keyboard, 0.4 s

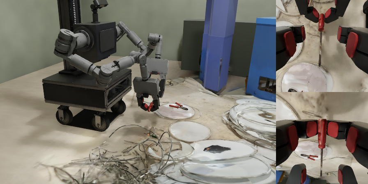R 87 779 1739, 13 94 32, -93 0 36, 3. L 115 688 1814, -14 90 -41, -93 2 38, 106. Camera 952, 0 34 94, 100 0 0

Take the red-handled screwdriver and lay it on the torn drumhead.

R> r1 x3 L> a2 f25 s9 x36
